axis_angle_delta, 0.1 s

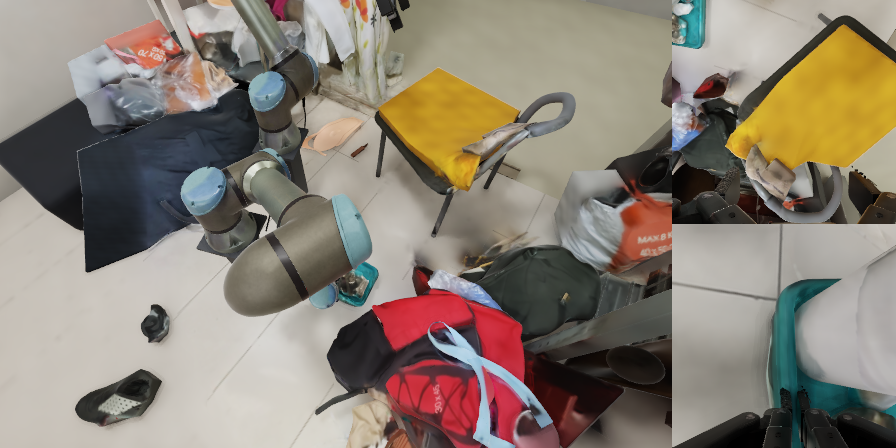R 292 -210 83, -11 36 -93, 31 90 31, 7. L 382 257 774, 48 0 -88, 2 100 1, 88. Camera 473 -548 1157, -19 48 -86, 96 28 -5

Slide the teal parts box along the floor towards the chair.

right position: 0.4 0.2 0.0; rotation: 0.16 -0.65 -0.75 0.2; gripper: 0.0
